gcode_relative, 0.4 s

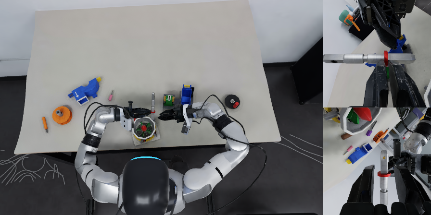R 275 -35 157, 0 92 -40, -68 29 67, 23. L 289 18 166, 15 -97 -21, -69 5 -72, 4. Camera -10 -36 1051, 34 0 -94, -1 -100 -1

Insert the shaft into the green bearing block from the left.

T1 G91 G1 X0.0 Y0.9 Z-0.6 A0.0 B0.0 C0.0 S24.0
T2 G91 G1 X-0.5 Y-0.8 Z-0.2 A0.0 B-0.3 C-0.1 S0.0
